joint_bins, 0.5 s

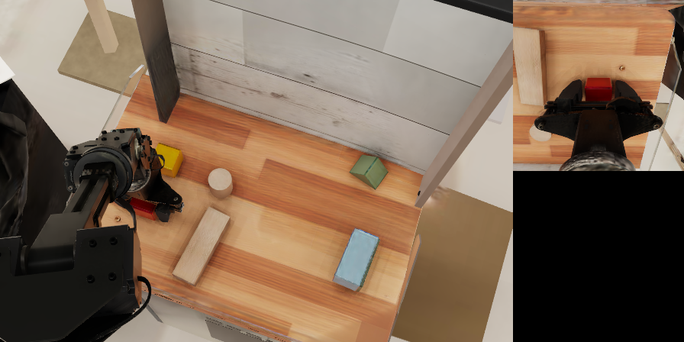R joints 26 19 31 1 39 23, 263 117 18, 1 -1 -100, -1 100 -1, 44. Camera 69 -92 782, 34 12 -93, 34 -94 0

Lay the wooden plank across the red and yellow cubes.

119 88 131 127 158 125 226
